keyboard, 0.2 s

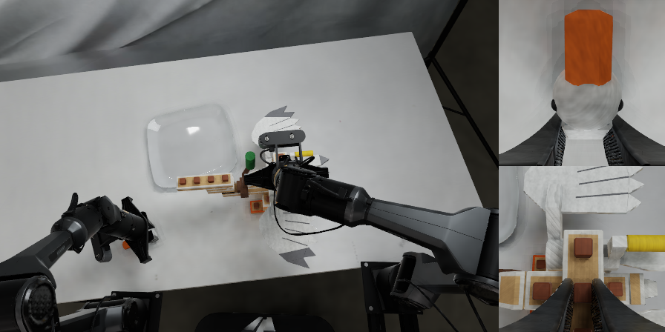R 35 668 276, -4 87 50, 100 1 7, 13. L -294 818 174, 17 98 4, -42 3 91, 26. Camera 840, -5 92 40, 100 6 0

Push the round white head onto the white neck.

R> x13 L> d2 f1 w1 q4 x26
